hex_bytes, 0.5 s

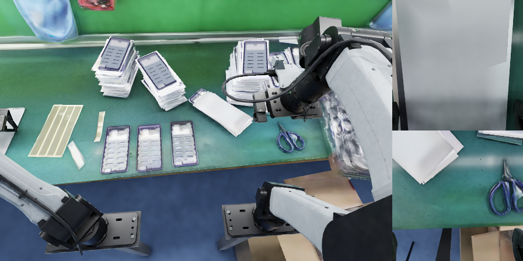R 214 398 317, -3 96 29, 99 0 12, 98. L -590 541 353, -4 97 25, 99 1 12, 97. Camera 562, 3 83 56, 100 -4 0

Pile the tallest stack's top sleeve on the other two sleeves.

80080080080080080000483A8BF3357D28807F5000
